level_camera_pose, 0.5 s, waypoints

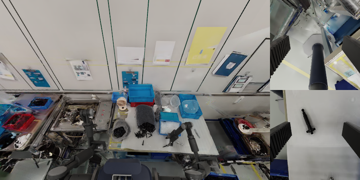R 356 1258 441, -28 96 -8, 6 10 99, 74. L -449 1154 506, 1 100 -6, 78 3 63, 74. Camera 1315, 0 71 70, 100 -1 0
R589815360472596492506510599074 L388788377501600494578503563074

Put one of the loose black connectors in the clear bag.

R587816354464593489470500595074
